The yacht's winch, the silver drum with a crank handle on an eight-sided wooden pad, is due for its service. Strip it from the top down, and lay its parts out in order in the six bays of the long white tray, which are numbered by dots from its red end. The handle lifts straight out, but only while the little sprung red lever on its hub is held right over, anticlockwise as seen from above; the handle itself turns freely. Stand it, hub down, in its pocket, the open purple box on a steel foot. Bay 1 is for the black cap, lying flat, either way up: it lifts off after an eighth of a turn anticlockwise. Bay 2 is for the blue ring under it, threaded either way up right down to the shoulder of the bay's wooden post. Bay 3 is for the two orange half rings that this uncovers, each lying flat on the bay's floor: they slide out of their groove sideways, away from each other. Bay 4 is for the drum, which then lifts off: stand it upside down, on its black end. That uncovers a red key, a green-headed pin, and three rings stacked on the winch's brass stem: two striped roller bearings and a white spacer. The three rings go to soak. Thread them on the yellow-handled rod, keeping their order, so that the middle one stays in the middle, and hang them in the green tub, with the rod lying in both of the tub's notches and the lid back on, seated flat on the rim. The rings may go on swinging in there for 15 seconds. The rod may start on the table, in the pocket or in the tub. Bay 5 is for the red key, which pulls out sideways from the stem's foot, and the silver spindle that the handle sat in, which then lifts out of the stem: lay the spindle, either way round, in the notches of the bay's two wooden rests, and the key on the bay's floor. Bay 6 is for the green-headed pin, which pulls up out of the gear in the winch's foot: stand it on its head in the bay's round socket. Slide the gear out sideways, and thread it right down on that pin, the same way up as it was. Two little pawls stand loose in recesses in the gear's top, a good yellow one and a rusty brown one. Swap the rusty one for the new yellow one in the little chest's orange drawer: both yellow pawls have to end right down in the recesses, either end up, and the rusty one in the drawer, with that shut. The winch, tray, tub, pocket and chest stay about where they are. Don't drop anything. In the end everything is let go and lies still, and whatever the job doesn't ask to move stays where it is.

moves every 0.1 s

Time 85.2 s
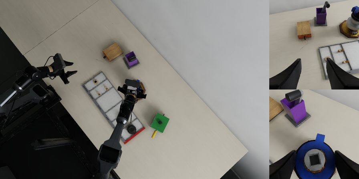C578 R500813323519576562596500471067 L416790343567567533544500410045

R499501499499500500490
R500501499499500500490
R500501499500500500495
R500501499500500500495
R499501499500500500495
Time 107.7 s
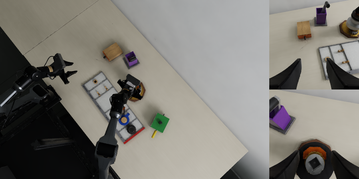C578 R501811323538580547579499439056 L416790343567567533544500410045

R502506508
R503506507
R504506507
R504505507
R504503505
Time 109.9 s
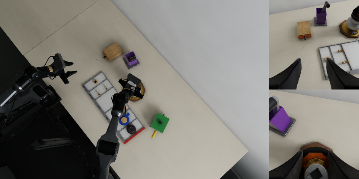C578 R503814326537579549580500439043 L416790343567567533544500410045

R499500500500500500490
R499500500500500500495
R499500500500500500495
R499500500500500500495
R499500500500500500505
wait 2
R504500506
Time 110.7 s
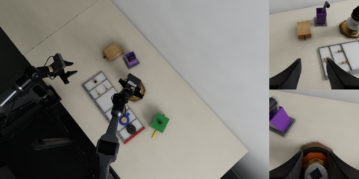C578 R503814326537579549579500439043 L416790343567567533544500410045

R509499512
R510485513502500499500
R511472508502500499500
R507458494502500499500
R501450481500499499500
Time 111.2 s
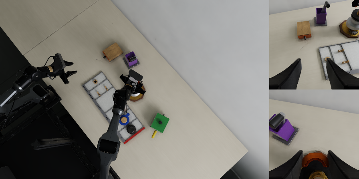C578 R505805330538576553580501440043 L416790343567567533544500410045

R495450468499498500500
R490454459498497500500
R485473456496495501500
R482489456496493503500
R478508461496491504500
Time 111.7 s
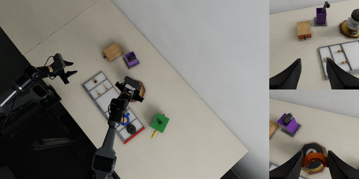C578 R499790316534577554584501446043 L416790343567567533544500410045

R476519467497490505500
R478520475499491504500
R479523479500492505500
R479526481502492505500
R478529481502491506500
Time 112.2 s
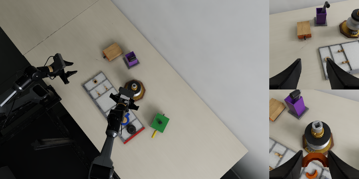C578 R490800305522580556590505457043 L416790343567567533544500410045

R484520486502494504500
R485519486503495503500
R483522485505496503500
R479528482506494503500
R484520487504496503500
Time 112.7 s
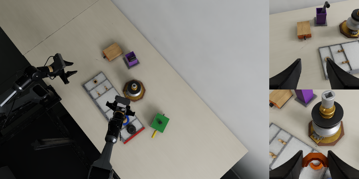C578 R483812298513579560593512465043 L416790343567567533544500410045

R485519487504498501500
R482521486504499500500
R478527483504499499500
R484520487
R485520487501500498500
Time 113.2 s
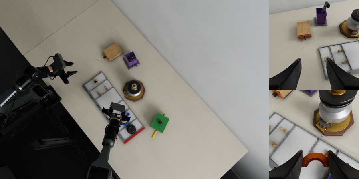C578 R476820293511576564594513468043 L416790343567567533544500410045

R483525485499502496500
R481531481497502495500
R487526484497503496500
R492524487496503495500
R494523490496503495500
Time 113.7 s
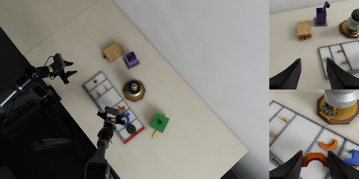C578 R469829288516576563594508466043 L416790343567567533544500410045

R496524490496504494500
R496521490496503496500
R499518492496502497500
R500515494497502498500
R501515494497502498500
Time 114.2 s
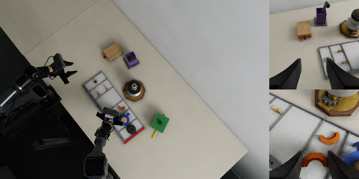C578 R468836287522577559593503463043 L416790343567567533544500410045

R501513495497502498500
R501513495497502499500
R501513495497502499500
R501511496
R500507497
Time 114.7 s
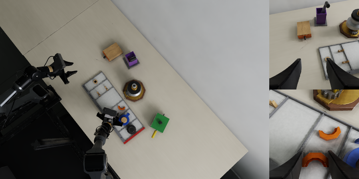C578 R468840286524579557592500462043 L416790343567567533544500410045

R500504498
R500502498
R501502498
R501502498
R501502498
R501502498
R501502498
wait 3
R500501499500500500514
R500501499500500500510
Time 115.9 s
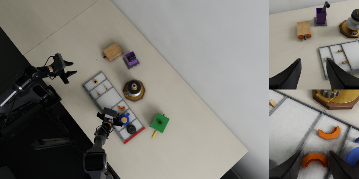C578 R468840286524579557592500461051 L416790343567567533544500410045

R500500499500500500505
hold
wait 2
R502481503503497501500
R505461507507495503500
R513459515508495502513
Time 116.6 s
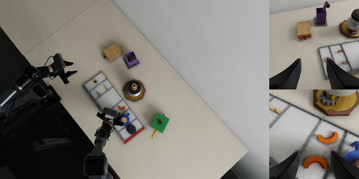C578 R469834287522576561593503463057 L416790343567567533544500410045

R521467521506495501513
R524474526504496501507
R526474529504496501512
R526473530503496500511
R527475529502496499506
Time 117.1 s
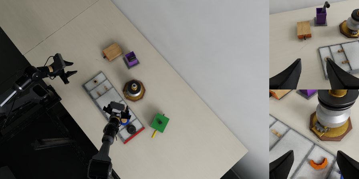C578 R480823297519572567594505468077 L416790343567567533544500410045

R527477529501497498512
R528479528500497498512
R526481526500497498506
R519486518
R515488515499499498512
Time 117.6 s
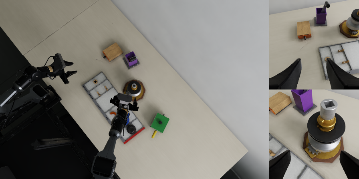C578 R489816308518570569595504470091 L416790343567567533544500410045

R514489513499499498512
R514488513499500498506
R513489511
R512491509499501499500
R511493507
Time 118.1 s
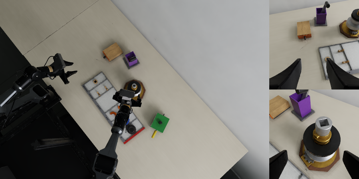C578 R493813312519570568596501472099 L416790343567567533544500410045

R510493506499501499500
R510493506
R509493506500502499500
R509493506
R508494504
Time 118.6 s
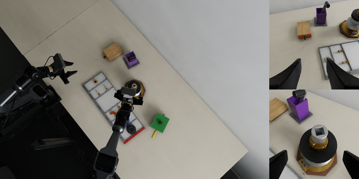C578 R496812315521570568596500471099 L416790343567567533544500410045

R506495502
R505496501
R504497501
R504497501
R505496501
R504497500
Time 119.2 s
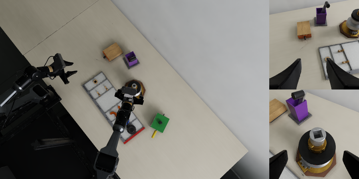C578 R497811315521570568595500470099 L416790343567567533544500410045

R502498500
hold
hold
hold
hold
R503506506
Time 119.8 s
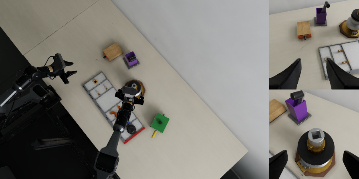C578 R497811315521570568595500470099 L416790343567567533544500410045

R504511511
R505513513
R504509509
R504506508
R504504509
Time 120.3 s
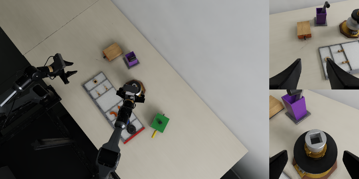C578 R498816318521572566595499470099 L416790343567567533544500410045

R503504510
R503504509
R503504509
R503503509
R503503509
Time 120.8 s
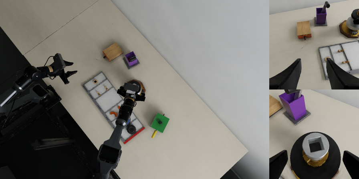C578 R499819321521572566595499470099 L416790343567567533544500410045

R503500507
R502499505
R501497503
R501497503
R501497503
R501497503
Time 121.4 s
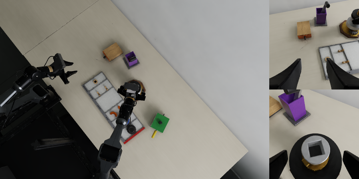C578 R499819322521572567595499470099 L416790343567567533544500410045

R501498502
hold
hold
hold
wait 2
R500501500500500499491
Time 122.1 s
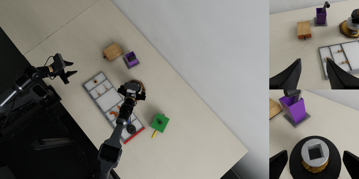C578 R500818322522570568595500470097 L416790343567567533544500410045

R500501500499500499491
R500501500500500500482
R499501499499499500482
R499500500500499500482
R500500499500500500482
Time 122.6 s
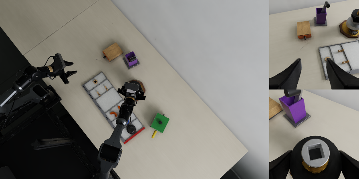C578 R500819322522570568595499470080 L416790343567567533544500410045

R500500499500500500491
R500501499500500500491
R500501499500500500491
hold
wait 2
R499493499 L509498498495499497505
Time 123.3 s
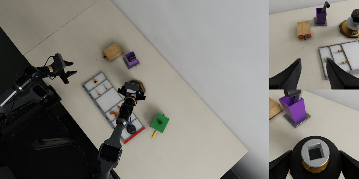C578 R500819322522570568595499470080 L416790343567567533544499410047

R500485499 L519496496491497493505
R499473499 L527494495488494490507
R500461499499500500490 L531495496487491489505
R500449499 L529495498488489488507
R500442499 L527495499490489488505
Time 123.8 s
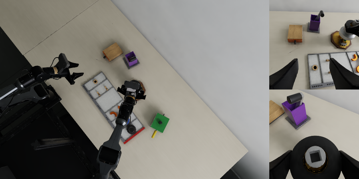C578 R500811322521572566595500470080 L426788340573562529550480416058

R500449499502499499490 L521496501493491490500
R500449499503500499490 L520498501494491489500
R500447499505500499490 L521499500494492488500
R501449501506500498490 L518501500494493489500
R500450502507502499490 L520501499494494487508
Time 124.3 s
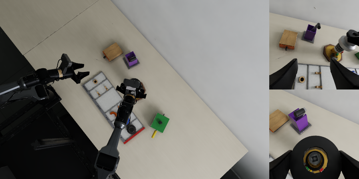C578 R499797321521571567596500471080 L434785339579552532554464424061

R501454502508504501490 L523500498493495484508
R500461502509507504490 L526499496491497481508
R499465502511508506490 L527498494490499480505
R498470503513510507490 L524498496491500483506
R498474503512507505490 L517500495491503487500
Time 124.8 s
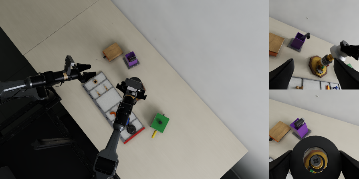C578 R500789321523568570591510460080 L444784338589535531546442432073

R499477504513509505490 L518502492489507488500
R498477504517509506490 L520503492486509488500
R498476504520511507490 L522501492484510488500
R497475505524509508490 L523500492483511489508
R496473506525507509490 L523500491482512489508
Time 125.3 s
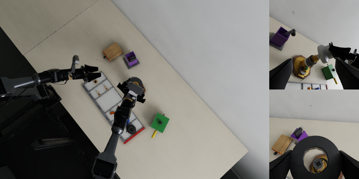C578 R501788320528558577582527449080 L453784335596524515528424442080

R495473507526502510490 L524497492482512489507
R494473506526499511490 L524495492481512490500
R494473505524496514490 L525495493481511490507
R495474504522494516490 L526495494481510489505
R492474504519492518490 L526495495482508489507
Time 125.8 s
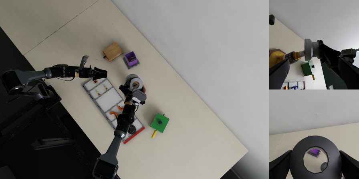C578 R502787320522542588573552457080 L463782332599511495509408461091

R489474505517491517490 L524494497483505489505
R487474507515492514490 L519495499487503491500
R483474509513492512490 L516495498489502492505
R482474509512492511490 L514496498491501493505
R480473510512492511490 L513497498492501494500
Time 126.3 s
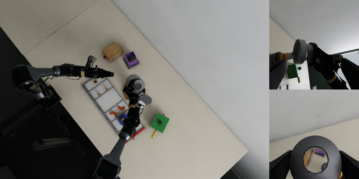C578 R504787319515537592565566463080 L471781331600500491498403477099

R479473510512492510490 L512497498493500494500
R479473510512492509490 L510498499493500495500
R479473510511492507490 L508498499495500496500
R477472511513492511490 L505499500497500497500
R476472511514491516490 L503500500
